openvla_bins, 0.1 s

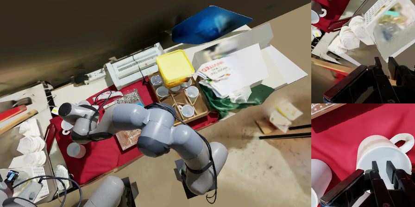R -414 152 1141, 2 36 93, 14 92 -36, 21. L -558 306 678, -47 12 88, -38 87 -32, 20. Camera 1200, 0 -35 -94

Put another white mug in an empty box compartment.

128 129 130 128 128 128 59 128 128 128 128 128 128 58
